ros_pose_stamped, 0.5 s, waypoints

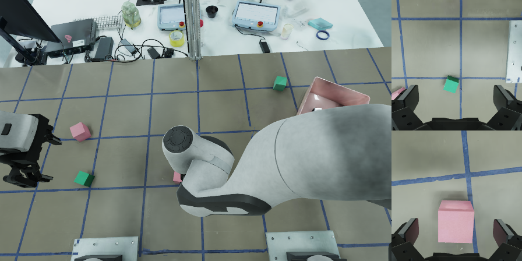R 350 48 129, 0 1 -100, -99 12 1, 85. L 329 371 397, 1 -2 -100, -100 -1 -1, 85. Camera 183 -11 876, 41 3 -91, -2 -100 -4
right_pose: {position: {x: 0.3498, y: 0.0477, z: 0.1294}, orientation: {x: -0.662, y: 0.749, z: 0.005, w: 0.001}}
right_gripper: {position: 0.0849}
left_pose: {position: {x: 0.3285, y: 0.3713, z: 0.3970}, orientation: {x: 0.709, y: -0.705, z: 0.009, w: 0.003}}
left_gripper: {position: 0.0849}

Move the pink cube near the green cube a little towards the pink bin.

right_pose: {position: {x: 0.3556, y: 0.0812, z: 0.0805}, orientation: {x: -0.661, y: 0.750, z: 0.001, w: 0.002}}
